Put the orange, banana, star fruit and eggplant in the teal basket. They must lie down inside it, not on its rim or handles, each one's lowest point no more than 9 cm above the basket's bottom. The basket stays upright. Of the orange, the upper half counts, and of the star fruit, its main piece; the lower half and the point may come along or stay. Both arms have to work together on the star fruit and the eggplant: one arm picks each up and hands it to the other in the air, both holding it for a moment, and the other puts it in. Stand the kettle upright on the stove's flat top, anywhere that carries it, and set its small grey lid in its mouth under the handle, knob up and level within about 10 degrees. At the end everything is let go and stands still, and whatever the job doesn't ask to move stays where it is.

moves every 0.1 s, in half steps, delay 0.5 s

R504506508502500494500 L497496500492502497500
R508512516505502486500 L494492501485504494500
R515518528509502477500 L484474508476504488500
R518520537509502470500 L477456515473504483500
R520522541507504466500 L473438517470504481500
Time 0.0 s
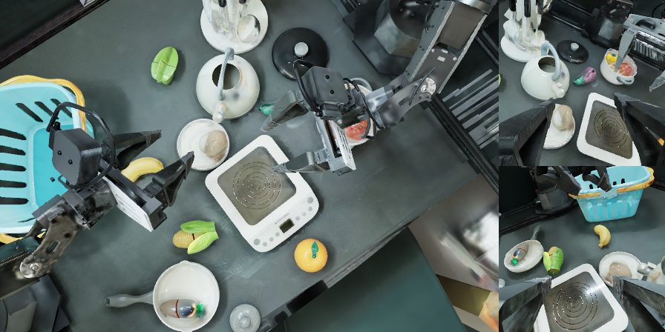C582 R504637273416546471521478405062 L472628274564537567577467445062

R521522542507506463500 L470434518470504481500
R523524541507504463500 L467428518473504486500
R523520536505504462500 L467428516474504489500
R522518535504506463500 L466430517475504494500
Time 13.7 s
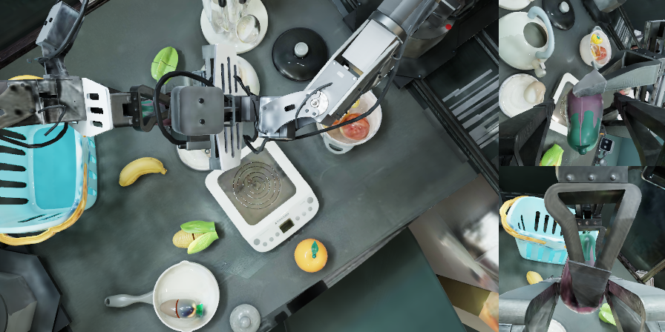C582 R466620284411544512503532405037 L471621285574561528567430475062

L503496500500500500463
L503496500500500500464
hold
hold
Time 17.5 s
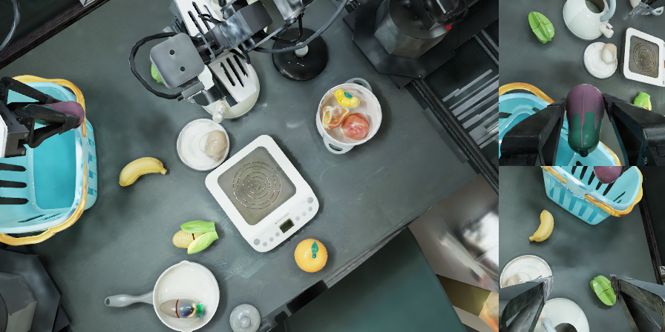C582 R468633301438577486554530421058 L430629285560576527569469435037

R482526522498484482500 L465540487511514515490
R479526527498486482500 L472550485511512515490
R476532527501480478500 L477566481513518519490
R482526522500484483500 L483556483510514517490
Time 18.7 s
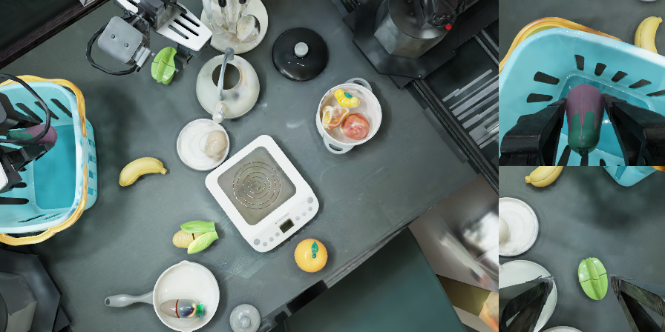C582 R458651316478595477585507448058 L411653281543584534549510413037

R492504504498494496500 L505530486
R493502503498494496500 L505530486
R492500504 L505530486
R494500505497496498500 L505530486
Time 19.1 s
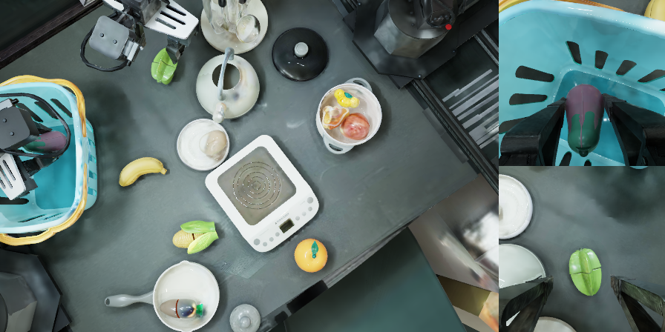C582 R455655320488597477589500454058 L411660281541584535547513413037

R492500504497496498500 L505528486
R495502504498496496500 L505528486
R494500501 L506524485
R496496499 L506518485496500499520
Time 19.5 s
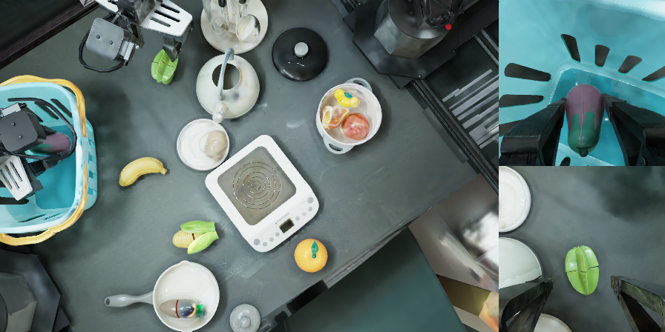C582 R454657321493597478590496457058 L411665281541584535546514412037

R496496499 L506514485496500499520
R497494498 L503512485496500499517
R498494496 L504512483
R498494496 L503512485494502498500
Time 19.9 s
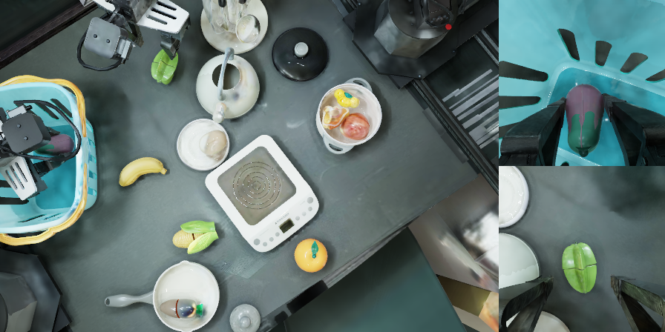C582 R454658322496597478591494459058 L411667281541584535546514412037

R497494498 L503508490
R497494498 L503506492
R498494499 L501504496
R498496499
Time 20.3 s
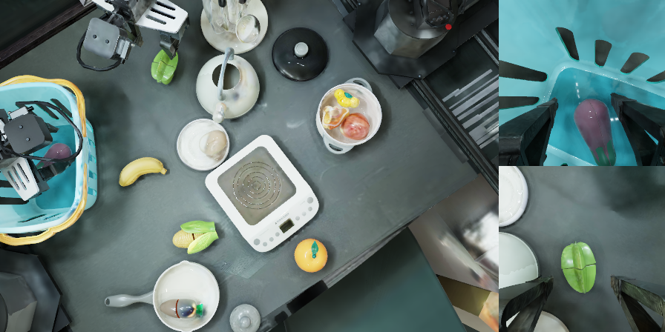C582 R453658323497597478591494459058 L411668281540584535547514413056

hold
hold
hold
R501514498 L500474500
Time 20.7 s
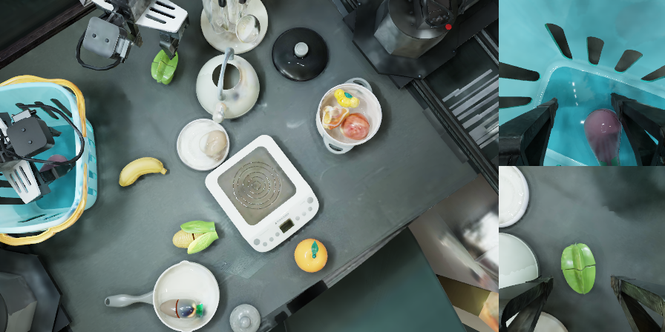C582 R453658322496597477591494460058 L411669279541585533546512412056

R502532497 L500448500
R503544495 L502422504
R507552493 L500408510506502502500
R511558491 L501406508508502503500
R512546494 L500430510508502503500
R512542494 L509432501509502504505
R511542491 L513422495513500506505
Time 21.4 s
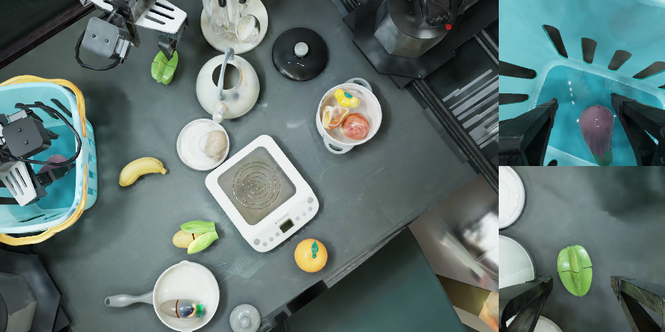C582 R452659322493597477591496459058 L412664278542585531547509412056

R513548489 L520410490516500509500
R513542489501496496500 L515430493514502508500
R514538488501496496500 L524434497516502509500
R515542489502498494500 L536432498516500509500
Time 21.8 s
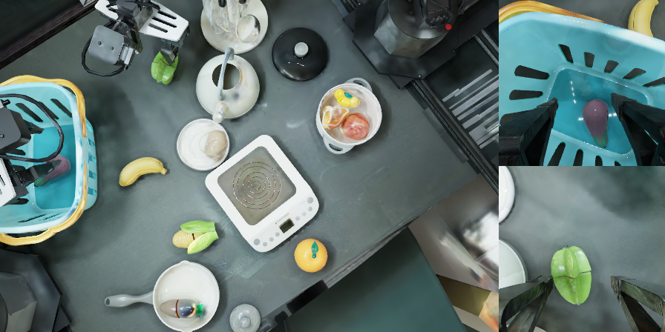C582 R451665322493597477591496459058 L412652277540586532547511412058

R516548492502498494500 L551422494519500511500
R516550494501498491500 L538436498516502509500
R518548498503498490500 L542438503516502509500
R520546500503498490500 L546434508517498510500
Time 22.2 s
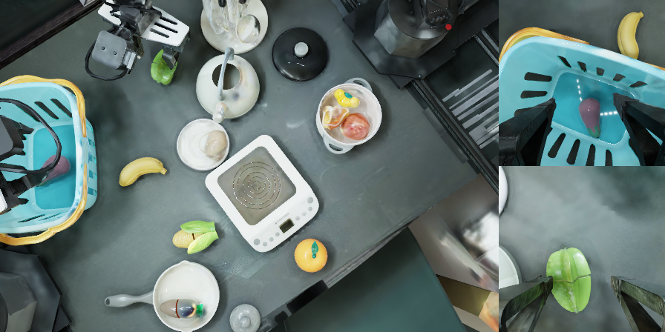C582 R451668322492597476591497459059 L415642274536586537546518413060

R522548501503498490500 L563428505520502510500
R522548501503498490500 L549444508517502507500
R520546500503498490460 L549446508516500509500
R520548502503498490460 L555440509517498510500
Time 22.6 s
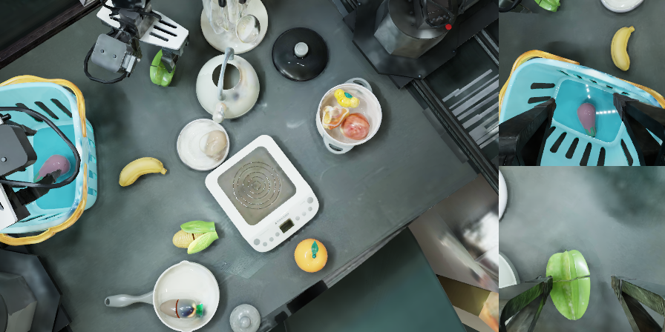C582 R450668320491596475591498459059 L422633272531585542545526415060

R520546502504498491460 L568432504519502511500
R524554507505498489472 L553444505515502506500
R525550506504498488484 L551446507515500506500
R525546506504498488486 L557442509517498507500
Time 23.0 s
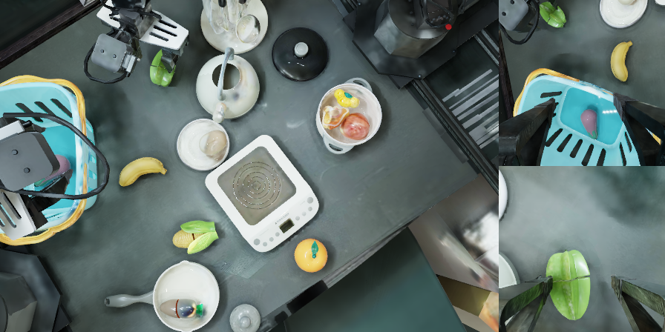C582 R450668320491596475591498459047 L430625271525584548544534417060

R525548506504498488486 L572436502519500508500
R524546505504498488486 L558446502517500504500
R524546507504498488490 L554450504515498503500
R525548506504498488490 L553450508515498503500
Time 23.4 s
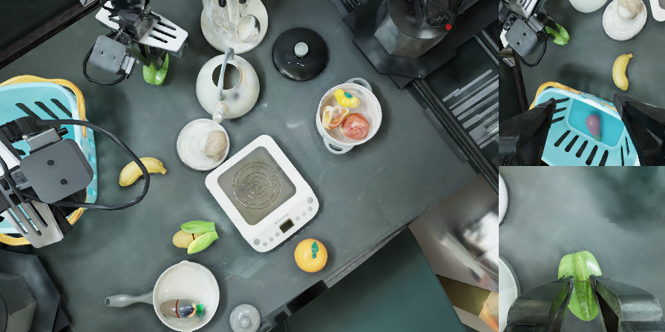C582 R450667319490596474591499459015 L439617270520582554541543419060

R524546505504498488490 L554452507514498505500
R524546505504498488490 L549454503513500502500
R525548506504498488490 L538458505512498501500
R525548506504498488490 L531462505510498500500
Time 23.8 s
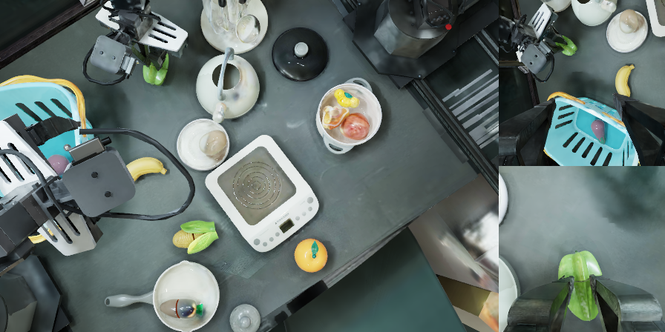C582 R450667319490596474591499459015 L449611269516579559538550422060

R525546506504498488490 L525466506508498499500
R524546505504498488490 L521470505510498497500
R524546507504498488490 L521470505510498497500
R524546505504498488490 L521470505510500497500
